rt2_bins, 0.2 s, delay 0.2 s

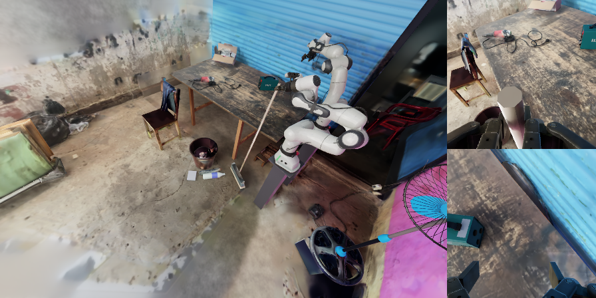R 629 -768 420, 42 -23 -88, -47 -88 1, 88. L 361 128 460, 79 -18 -59, -32 -94 -14, 23. Camera -281 1294 1109, 47 -46 -75, -64 -77 8

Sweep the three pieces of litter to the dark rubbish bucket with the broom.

0 128 128 128 128 128 128 0 128 128 128 128 128 128 255
